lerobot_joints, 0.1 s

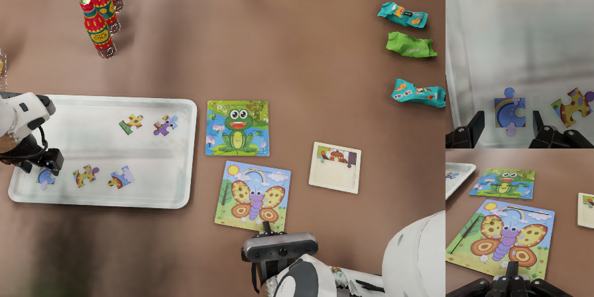R joints 72 24 9 -140 -94 129 157, 216 -86 20, 76 11 -64, 14 -99 -1, 0. L joints -9 1 -10 -165 2 166 -17, 329 415 32, -1 0 -100, -6 -100 0, 61. Camera 8 -14 861, 42 3 -91, 4 -100 -1
{"right_j1.pos": 71.7, "right_j2.pos": 23.9, "right_j3.pos": 9.0, "right_j4.pos": -140.1, "right_j5.pos": -94.4, "right_j6.pos": 128.6, "right_j7.pos": 156.7, "right_grip.pos": 0, "left_j1.pos": -8.7, "left_j2.pos": 1.0, "left_j3.pos": -10.2, "left_j4.pos": -165.0, "left_j5.pos": 2.4, "left_j6.pos": 166.0, "left_j7.pos": -16.6, "left_grip.pos": 69}

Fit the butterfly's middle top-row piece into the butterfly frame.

{"right_j1.pos": 72.1, "right_j2.pos": 26.7, "right_j3.pos": 9.1, "right_j4.pos": -139.1, "right_j5.pos": -94.6, "right_j6.pos": 128.0, "right_j7.pos": 158.4, "right_grip.pos": 0, "left_j1.pos": -8.8, "left_j2.pos": 0.5, "left_j3.pos": -10.4, "left_j4.pos": -165.4, "left_j5.pos": 2.5, "left_j6.pos": 166.0, "left_j7.pos": -17.3, "left_grip.pos": 70}
